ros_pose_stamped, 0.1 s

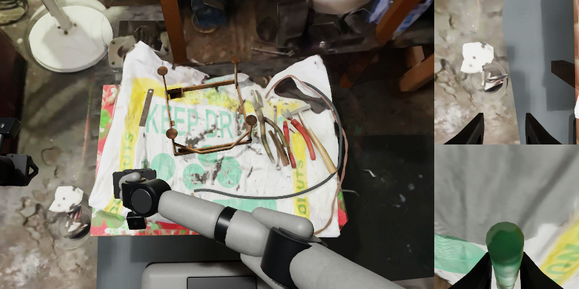R 404 206 30, 42 0 -91, -3 100 -1, 20. L 400 454 132, 27 -1 -96, -6 -100 0, 29. Camera 183 13 833, 37 -1 -93, -2 -100 0
right_pose: {position: {x: 0.4044, y: 0.2062, z: 0.0303}, orientation: {x: -0.015, y: 0.976, z: -0.002, w: 0.217}}
right_gripper: {position: 0.0198}
left_pose: {position: {x: 0.4000, y: 0.4544, z: 0.1324}, orientation: {x: 0.990, y: -0.031, z: 0.134, w: 0.003}}
left_gripper: {position: 0.0294}

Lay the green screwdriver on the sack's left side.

right_pose: {position: {x: 0.4045, y: 0.2067, z: 0.0246}, orientation: {x: -0.014, y: 0.977, z: 0.002, w: 0.214}}
right_gripper: {position: 0.0386}
left_pose: {position: {x: 0.4000, y: 0.4544, z: 0.1325}, orientation: {x: 0.991, y: -0.031, z: 0.134, w: 0.003}}
left_gripper: {position: 0.0296}
